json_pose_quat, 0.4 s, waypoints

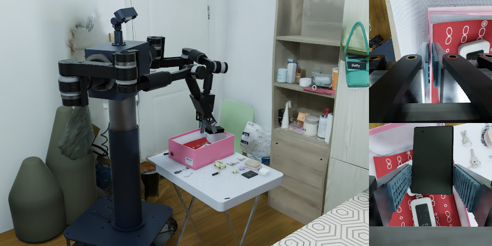R 438 102 168, 23 38 -89, 74 -66 -9, 50. L 342 248 93, -7 -14 -99, 88 -47 0, 3. Camera 949 -1673 869, -32 88 -34, 94 34 0
{"right": {"position": [0.438, 0.102, 0.168], "rotation": [0.130, -0.892, -0.390, -0.189], "gripper": 0.050}, "left": {"position": [0.342, 0.248, 0.093], "rotation": [0.041, 0.854, 0.515, -0.068], "gripper": 0.003}}

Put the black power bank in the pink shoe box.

{"right": {"position": [0.387, 0.136, 0.076], "rotation": [0.171, -0.823, -0.508, -0.188], "gripper": 0.008}, "left": {"position": [0.342, 0.249, 0.093], "rotation": [0.042, 0.854, 0.514, -0.067], "gripper": 0.000}}
